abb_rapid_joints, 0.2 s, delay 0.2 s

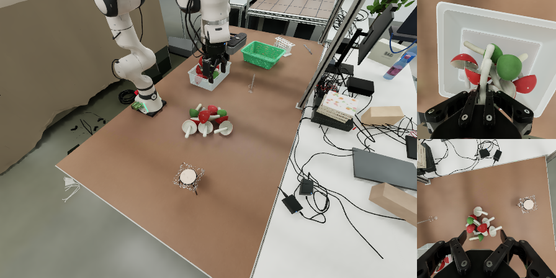R joints -12 0 6 -95 1 98 3, 566 -574 456, 5 2 -100, -15 -99 -3, 88. L joints -42 12 -29 -130 2 136 -81, 153 39 121, -8 6 -99, 14 -99 -7, 17. Camera 851 -1144 874, -31 51 -80, 87 48 -2
T_ROB_R: MoveAbsJ [-11.8,0.0,6.0,-95.4,1.4,97.6,3.0], vmax, fine, tool0;
T_ROB_R: g_MoveTo 87.8;
T_ROB_L: MoveAbsJ [-42.4,12.3,-29.4,-130.1,2.2,135.9,-81.1], vmax, fine, tool0;
T_ROB_L: g_MoveTo 17.4;

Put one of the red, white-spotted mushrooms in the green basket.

T_ROB_L: MoveAbsJ [-43.0,9.5,-28.9,-128.1,1.6,131.3,-81.9], vmax, fine, tool0;
T_ROB_L: g_MoveTo 0.0;
